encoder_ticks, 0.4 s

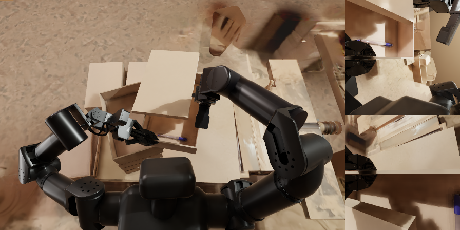R joints 12 -159 -26 -109 -20 -30 47, 437 -149 509, 33 -6 -94, 17 99 -1, 6. L joints -47 58 -7 -145 72 69 -55, 247 52 527, -15 -81 -57, -99 17 1, 6. Camera 1 -33 1341, 40 2 -91, 2 -100 -1
2181,236,1753,802,1825,1704,2581,6,1518,2707,1968,393,2866,2837,1419,6

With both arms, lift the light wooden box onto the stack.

2212,212,1716,839,1826,1694,2578,0,1604,2763,2064,371,2909,2809,1446,0
